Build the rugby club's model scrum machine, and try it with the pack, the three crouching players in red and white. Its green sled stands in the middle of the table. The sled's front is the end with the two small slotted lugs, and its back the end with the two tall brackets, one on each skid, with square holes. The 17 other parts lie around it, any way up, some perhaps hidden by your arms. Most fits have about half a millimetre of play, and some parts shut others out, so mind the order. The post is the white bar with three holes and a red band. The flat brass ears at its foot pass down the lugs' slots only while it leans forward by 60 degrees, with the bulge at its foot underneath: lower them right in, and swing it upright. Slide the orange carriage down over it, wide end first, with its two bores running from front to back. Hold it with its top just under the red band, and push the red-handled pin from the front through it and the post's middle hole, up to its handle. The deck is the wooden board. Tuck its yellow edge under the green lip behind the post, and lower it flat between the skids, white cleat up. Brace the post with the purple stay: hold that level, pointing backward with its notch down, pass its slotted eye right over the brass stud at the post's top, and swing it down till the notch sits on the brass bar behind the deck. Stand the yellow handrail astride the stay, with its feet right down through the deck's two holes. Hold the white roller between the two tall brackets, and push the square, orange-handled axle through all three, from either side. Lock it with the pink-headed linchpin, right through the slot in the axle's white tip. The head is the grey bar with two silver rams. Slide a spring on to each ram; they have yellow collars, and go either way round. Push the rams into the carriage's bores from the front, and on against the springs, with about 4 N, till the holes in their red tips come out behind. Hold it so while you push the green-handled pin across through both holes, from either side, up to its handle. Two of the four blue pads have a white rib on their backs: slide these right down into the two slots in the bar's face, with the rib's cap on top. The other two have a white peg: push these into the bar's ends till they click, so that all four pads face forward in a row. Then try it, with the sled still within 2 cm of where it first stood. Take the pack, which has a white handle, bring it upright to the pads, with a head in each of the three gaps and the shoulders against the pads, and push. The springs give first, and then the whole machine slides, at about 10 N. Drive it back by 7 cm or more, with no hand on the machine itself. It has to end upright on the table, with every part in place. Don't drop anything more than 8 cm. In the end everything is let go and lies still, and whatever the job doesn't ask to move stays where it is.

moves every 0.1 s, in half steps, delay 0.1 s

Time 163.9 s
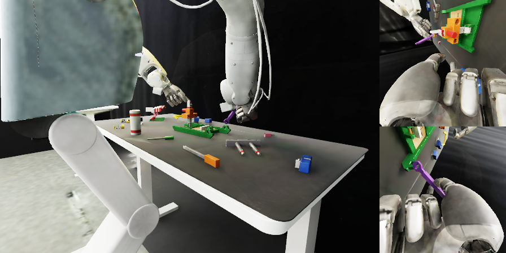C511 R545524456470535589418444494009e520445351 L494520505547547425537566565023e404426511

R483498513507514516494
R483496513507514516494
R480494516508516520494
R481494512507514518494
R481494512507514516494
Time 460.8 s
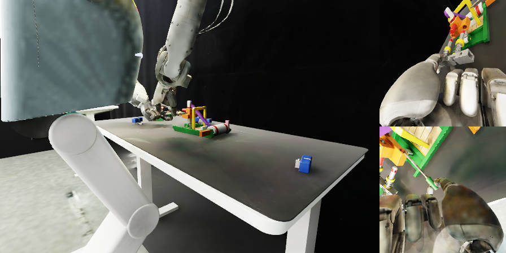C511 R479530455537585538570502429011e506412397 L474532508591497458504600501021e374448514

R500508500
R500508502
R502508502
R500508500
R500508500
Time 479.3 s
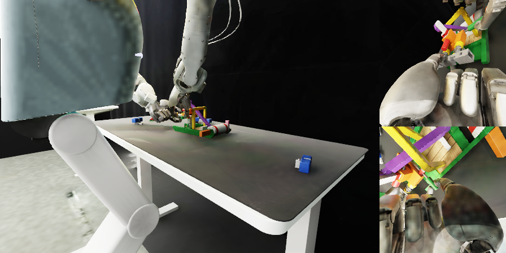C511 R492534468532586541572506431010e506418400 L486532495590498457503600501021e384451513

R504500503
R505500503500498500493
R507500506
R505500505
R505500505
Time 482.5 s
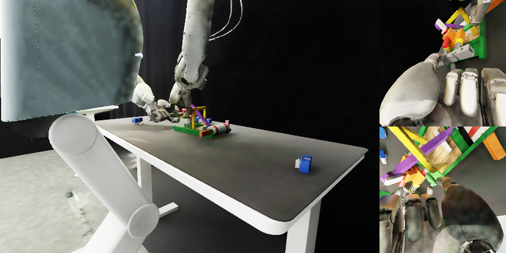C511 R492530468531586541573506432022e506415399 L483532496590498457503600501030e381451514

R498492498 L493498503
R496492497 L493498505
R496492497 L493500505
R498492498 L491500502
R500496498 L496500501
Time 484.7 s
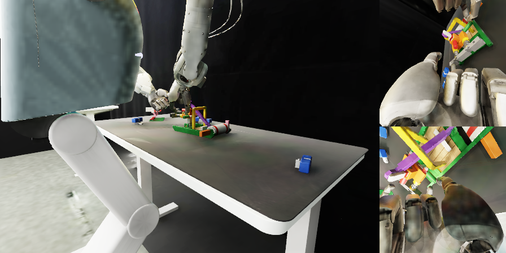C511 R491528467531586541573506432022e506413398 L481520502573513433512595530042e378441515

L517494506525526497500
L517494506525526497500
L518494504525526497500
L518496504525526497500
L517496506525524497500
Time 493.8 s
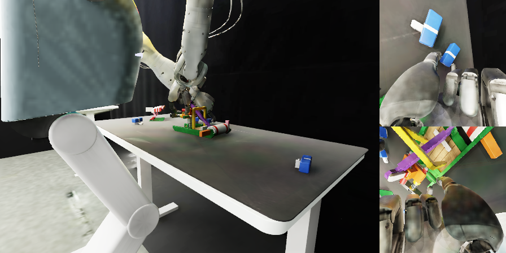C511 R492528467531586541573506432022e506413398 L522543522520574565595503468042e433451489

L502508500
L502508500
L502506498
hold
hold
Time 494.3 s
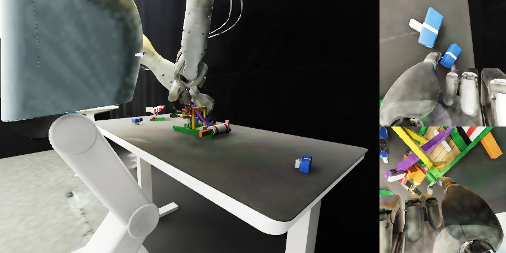C511 R492528467531586541573506432022e506413398 L522545522520574565595503468042e433453488

hold
hold
L500500500500500500460
L500500500500500500460
L500500500500500500477
L500500500500500500477
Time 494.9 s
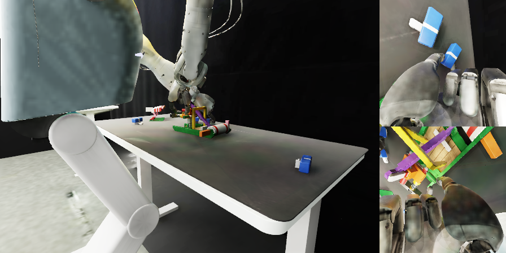C511 R492528467531586541573506432022e506413398 L522545522520574564595503468026e432450490

L500500500500500500477
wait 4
L498478498
L497456495
L490434498495496497490
L483426494489492496490
L477440503481486492490
L473462504475482491490
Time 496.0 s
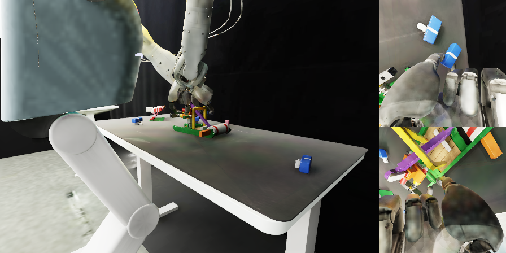C511 R492528467531586541573506432022e506413398 L519530519519579559596497472026e428439497

L471478510477482493490
L475486513481486494490
L475490511481488494490
L486492507489492496490
L484494509489492496490
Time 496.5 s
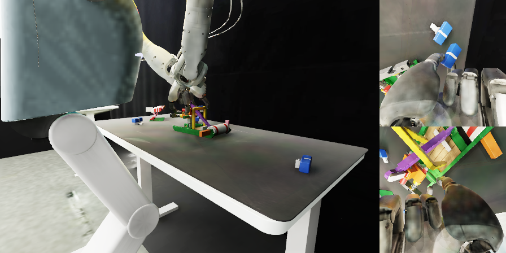C511 R492528467531586541573506432022e506413398 L513527521517587547598489484026e419434503

L478494510483488494490
L475494513483486494490
L484496507488492498490
L484498509488492498490
L480498510483488494490
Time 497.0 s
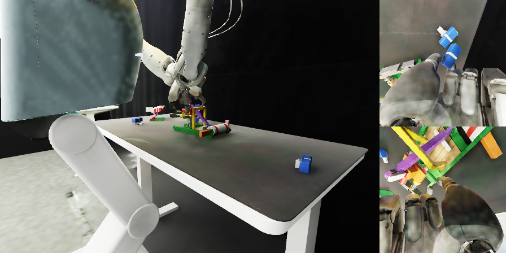C511 R492528467531586541573506432022e506413398 L507526523517592536599484496026e413434507

L475498513481486494490
L482498508489492496490
L482500508489492496490
L478500510485490495490
L475500513482488496490
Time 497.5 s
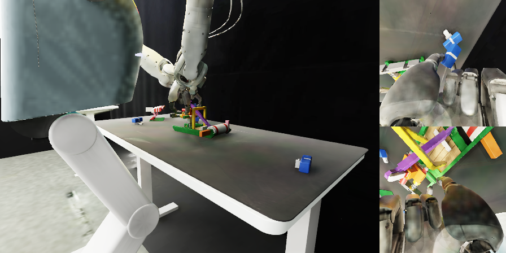C511 R492528467531586541573506432022e506413398 L501526526518595524598479508026e406435510

L484498509488492498490
L484498509489492496490
L478498508483488494490
L471500510481486494490
L482500507489492496490
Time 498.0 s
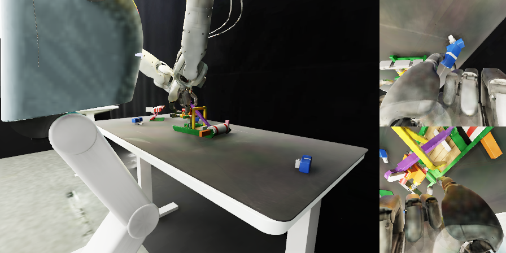C511 R492528467531586541573506432022e506413398 L496526527520597513596478519026e400436512

L483500505488492498490
L477496501482490496490
L471496504481488494490
L483498503489492496490
L485496495490492498490
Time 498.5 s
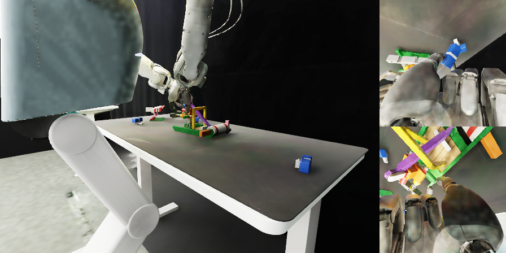C511 R492528467531586541573506432022e506413398 L490526528523597502593477530026e393437514

L482492486483488494490
L478492489481486494490
L485494485481486494490
L492492478481486494490
L493492476483488494490
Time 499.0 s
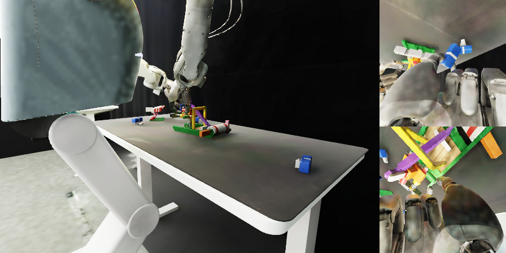C511 R492528467531586541573506432022e506413398 L486524523529595488587479544026e386438515

L497494487490492498490
L500496488488492498490
L503492478483488494490
L501494474481486494490
L501496486488492498490
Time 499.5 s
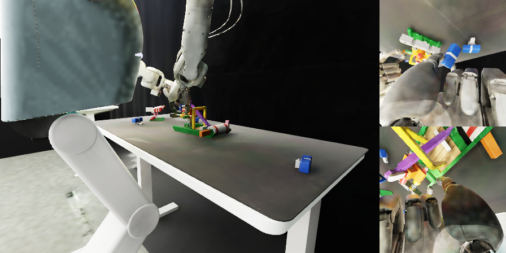C511 R492528467531586541573506432022e506413398 L486523517535591478581483555026e383439515

L499496485488492498490
L501492478485488495490
L501492476483488494490
L501494486489492496490
L499496487488492498490
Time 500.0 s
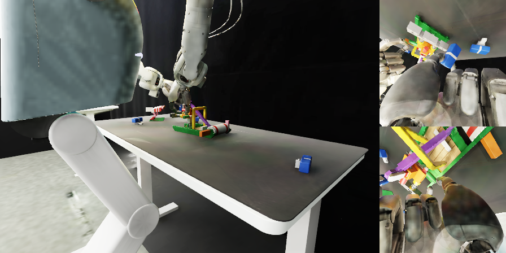C511 R492528467531586541573506432022e506413398 L487521512539587471577487563026e381440515

L498494481486490497490
L498494481487490495490
L499494484487492495490
L498496489492494498490
L495496493492494498490
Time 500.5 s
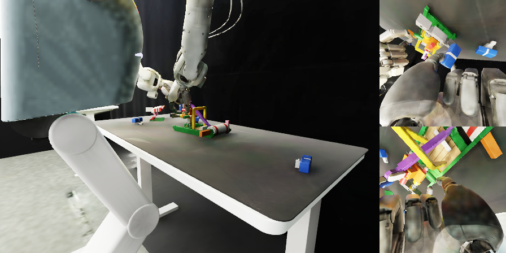C511 R492528467531586541573506432022e506413398 L486520507545582464571492570026e378442515

L493494492490494498490
L491496492490494498490
L491496492491494496490
L493496494493494496490
L493496494492494498490
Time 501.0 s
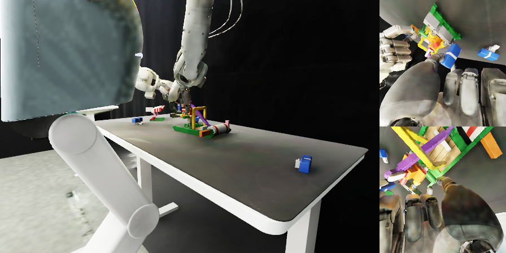C511 R492528467531586541573506432022e506413398 L484519504549577460567496574026e376442515

L495498495494494499490
L498502498
L500506498
L500506498
L500508498
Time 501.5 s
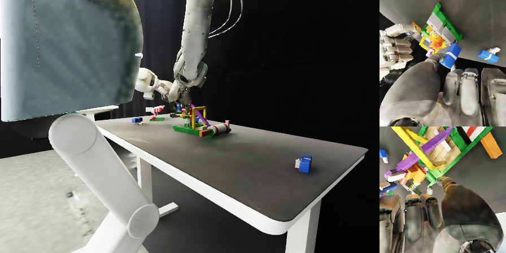C511 R492528467531586541573506432022e506413398 L484519503550576459565497576026e375443515

L500508498498500500490
L500508498
L500506498
L500506498
L500508498498498500490
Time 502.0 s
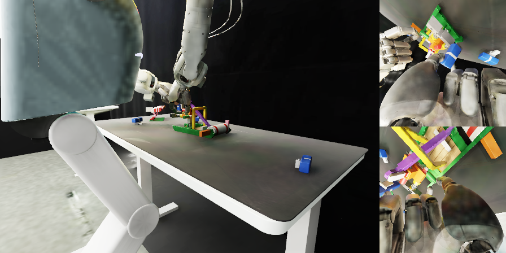C511 R492528467531586541573506432022e506413398 L484521503550576458565498576026e376444515

L500506498
hold
hold
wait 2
L500504500
L500508500
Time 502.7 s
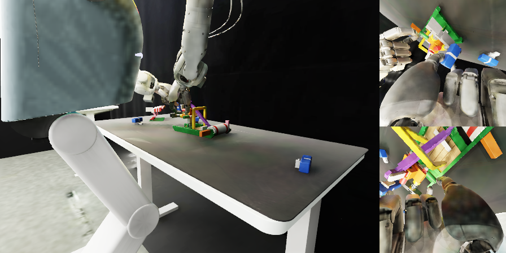C511 R492528467531586541573506432022e506413398 L484522503551575458565498576026e376444515

L500508498
L500508498
L500508500500498502490
L500506500
hold
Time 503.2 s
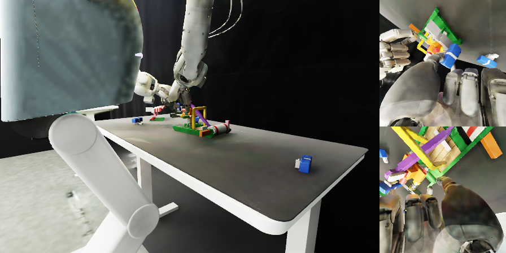C511 R492528467531586541573506432022e506413398 L484524503551575459564499577026e377445515

hold
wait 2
L500504500
L500508500
L500508500
L500506498
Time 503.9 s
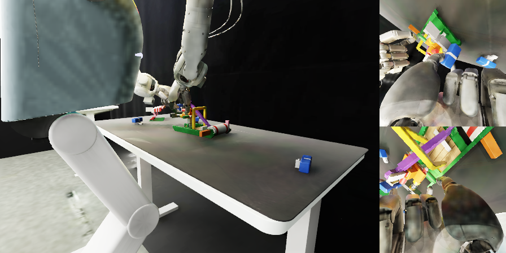C511 R492528467531586541573506432022e506413398 L484526503551576459564499577026e378446515

L500506498
L500508500
L500508500
L500506498
L500508498
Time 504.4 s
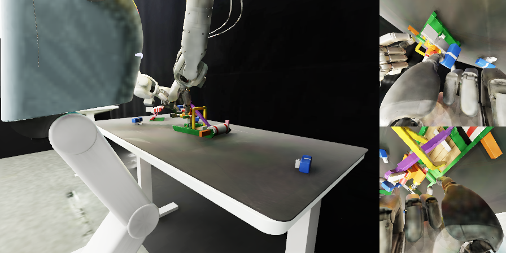C511 R492528467531586541573506432022e506413398 L484527503551576459564499577026e379447514

L500508500
L500508500
L500506500
L500506498
L500508498
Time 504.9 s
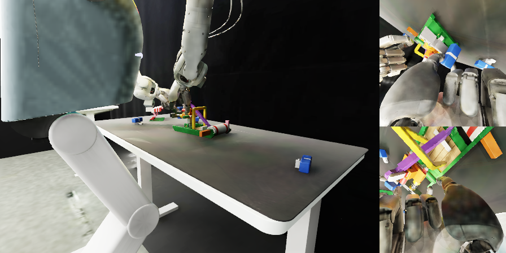C511 R492528467531586541573506432022e506413398 L484529503551576459564499577026e380448514

L500508500
L500506500
hold
hold
hold
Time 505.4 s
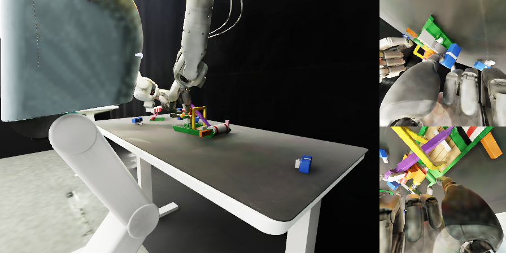C511 R492528467531586541573506432022e506413398 L484530503551576459564499577026e380448514

hold
L500500500500500500516
L500500500500500500516
L500500500500500500515
hold
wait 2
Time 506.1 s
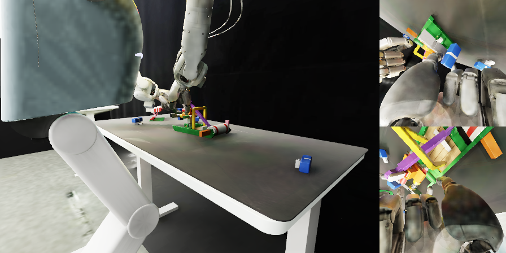C511 R492528467531586541573506432022e506413398 L484530503551576459564499577036e380448514

hold
L498498500
L496496501
L495494503
L495494503
L495494505
L497496504
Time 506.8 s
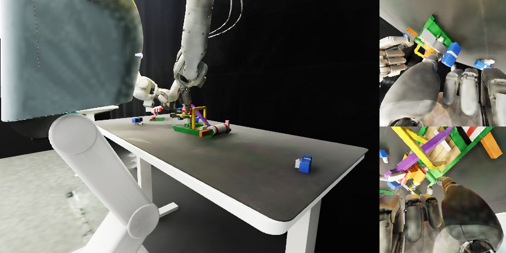C511 R492528467531586541573506432022e506413398 L483529503551575459564499577036e379447514

L498496502
L496494501
L495494503
L495494503
L495494503
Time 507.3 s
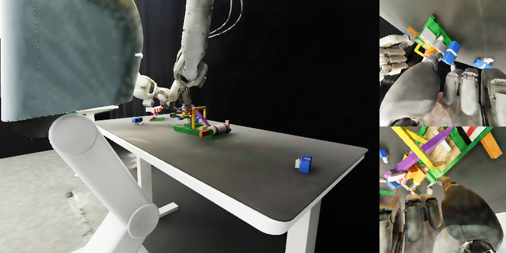C511 R492528467531586541573506432022e506413398 L483528504551575459564499577036e378447514

L495494503
L495494503
L495494503
L495494503
L495494503
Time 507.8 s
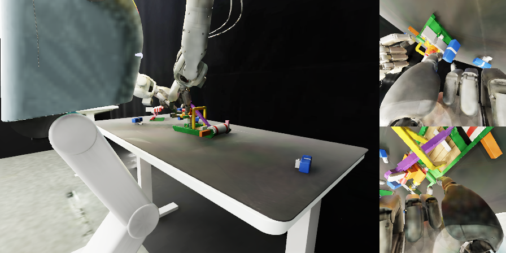C511 R492528467531586541573506432022e506413398 L482527505551575459564499577036e376446514

L496496501
hold
hold
hold
R492466490500500500512
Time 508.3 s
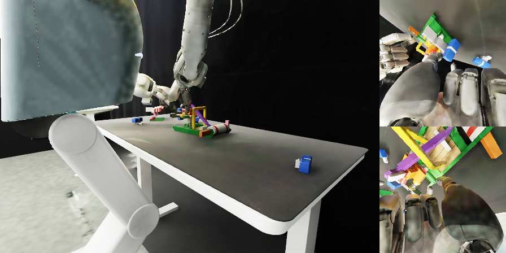C511 R492528467531586541573506432022e506412397 L481526505551575459564499577036e375445514

R484432480500500500512
R490420488500500500506
R497416495
R500452500
R500488502
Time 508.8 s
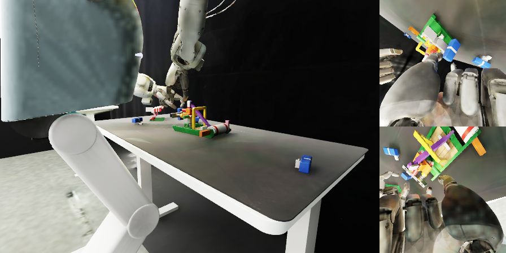C511 R489510465531586541573506432033e503400390 L481526505551575459564499577036e375445514

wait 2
R502502498e500500498
R509502498499506504500e502502498
R517504497499514506500e505502497
R525506497498520508500e505504495
R534506495500526510500e508506493
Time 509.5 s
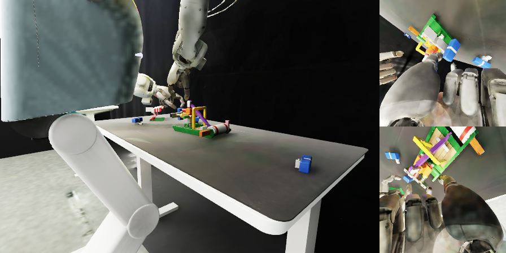C511 R492511464531587538567508427033e504399389 L481526505551575459564499577036e375445514

R540506494500532512500e508506491
R549510490499538514500e510508490
R558512488499542516500e511510488
R563514482501548516500e513510488
R568516477501552516500e513510486
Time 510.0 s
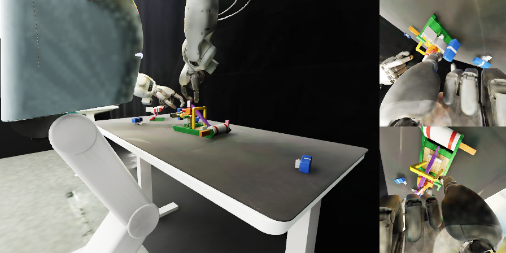C511 R507514461531592525532515406033e506402386 L481526505551575459564499577036e375445514

R575516473500554518500e513512484
R581518466500558518500e513512484
R584520458500560518500e513512484
R587522453503562517500e514514482
R589524445503566515500e514514482
